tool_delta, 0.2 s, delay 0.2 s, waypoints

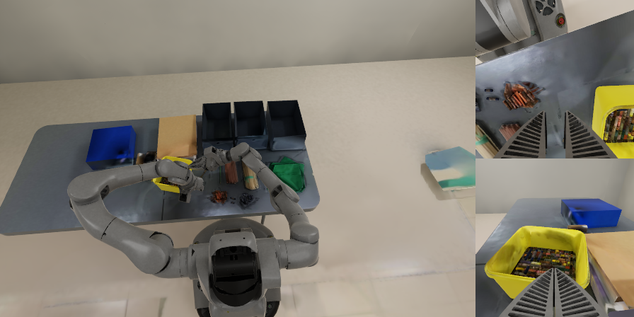R -271 1201 759, -89 45 2, 2 -1 100, 0. L -216 1184 614, 7 95 30, -97 0 24, 27. Camera 1325, -1 83 56, 100 1 0

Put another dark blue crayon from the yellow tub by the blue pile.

R500499500500500500500 L483565495500501499501
